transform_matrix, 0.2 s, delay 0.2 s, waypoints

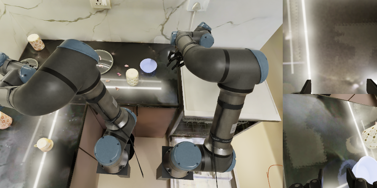R 586 -135 84, -34 54 -77, 20 84 50, 41. L 305 657 104, 0 0 -100, 0 -100 0, 87. Camera -145 17 977, 49 3 -87, 6 -100 1
right matrix: -0.917 0.205 -0.343 0.586 -0.013 0.843 0.538 -0.135 0.399 0.498 -0.770 0.084; gripper: 0.041
left matrix: 1.000 -0.002 0.002 0.305 -0.002 -1.000 -0.002 0.657 0.002 0.002 -1.000 0.104; gripper: 0.087

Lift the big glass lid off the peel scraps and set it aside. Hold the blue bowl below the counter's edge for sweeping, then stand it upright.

right matrix: -0.914 0.205 -0.349 0.595 -0.015 0.844 0.536 -0.120 0.405 0.496 -0.768 0.084; gripper: 0.042
left matrix: 1.000 -0.002 0.002 0.400 -0.002 -1.000 0.003 0.583 0.002 -0.003 -1.000 0.104
